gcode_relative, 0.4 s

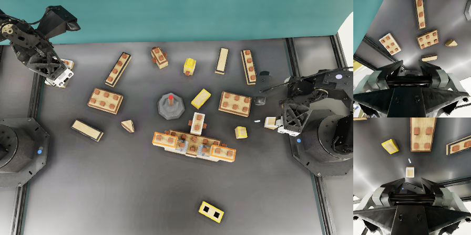R 77 -324 71, 0 0 -100, 96 -29 0, 52. L 182 297 146, 2 -1 -100, -65 -76 -1, 50. Camera -120 -7 704, 29 -2 -96, -3 -100 1

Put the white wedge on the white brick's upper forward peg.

T1 G91 G1 X-1.4 Y0.6 Z-3.7 A0.0 B0.0 C0.0 S50.8
